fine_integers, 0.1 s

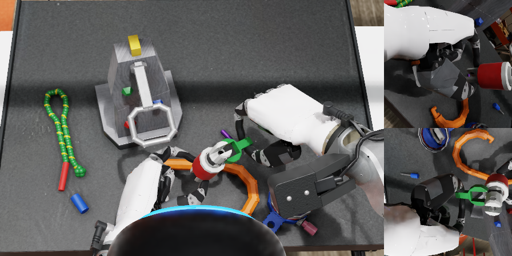R 304 -82 150, -3 43 -90, 87 46 19, 10, tips 5 88 179, -5 116 177, -14 82 116, -32 84 115, -51 89 116. L 277 -21 112, 42 -88 -22, -91 -41 -10, 28, tips -3 -77 183, -12 -122 179, -21 -81 116, -38 -83 114, -56 -87 113. Camera 2 17 861, 42 -3 -91, -1 -100 3
30409,-8247,15013,-14137,-24635,-5330,1034,520,8812,17949,-523,11597,17661,-1446,8161,11595,-3200,8367,11495,-5064,8857,11609,27656,-2095,11181,16926,-11910,14433,2763,-287,-7681,18288,-1221,-12227,17899,-2094,-8105,11586,-3772,-8263,11374,-5571,-8720,11266

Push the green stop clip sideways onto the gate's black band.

30411,-8235,15129,-14328,-24787,-5247,0,521,8784,17961,-523,11596,17660,-1441,8167,11571,-3200,8367,11494,-5064,8857,11609,27666,-2085,11171,16947,-11897,14439,0,-286,-7636,18302,-1223,-12164,17882,-2094,-8105,11585,-3772,-8263,11374,-5571,-8720,11265
